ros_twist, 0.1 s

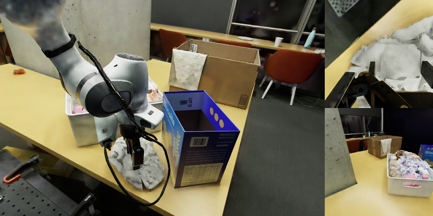R 523 -137 62, 0 0 -100, 57 82 0, 72. Camera 174 -438 542, 74 43 -51, 54 -84 7

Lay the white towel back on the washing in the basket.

twist: {linear: {x: -0.002, y: 0.000, z: 0.004}, angular: {x: -0.02, y: -0.03, z: -0.05}}
gripper: {position: 0.031}
